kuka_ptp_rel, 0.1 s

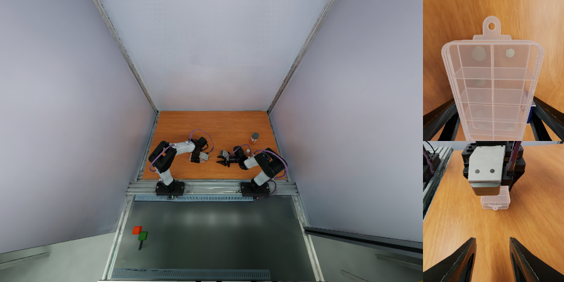R joints 32 92 16 42 -43 -25, 200 -44 60, 15 90 -41, 99 -17 -1, 36. L joints -39 101 55 -42 -2 61, 231 122 19, 5 0 -100, -98 18 -5, 69. Camera -162 6 967, 50 0 -86, 0 -100 0

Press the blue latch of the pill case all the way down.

L: PTP_REL {A1 0.07, A2 0.03, A3 0.10, A4 0.21, A5 -0.14, A6 0.02}
L: GRIP(92.4)
